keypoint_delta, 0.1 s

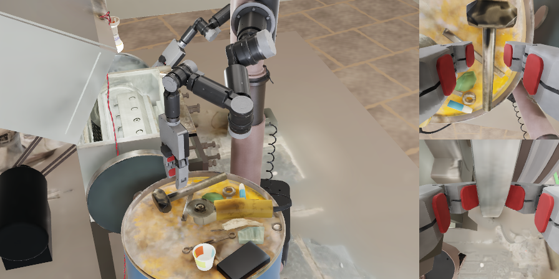R -316 1460 2382, -63 76 -16, -24 1 97, 16. L -121 1279 1413, 0 100 1, -49 0 87, 55. Base. Head 14 58. Camera 1378, 0 61 79, 100 0 0

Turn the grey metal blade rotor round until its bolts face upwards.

R497487499501502506503502497 L500500500502500496498500504 B500500500 E499501
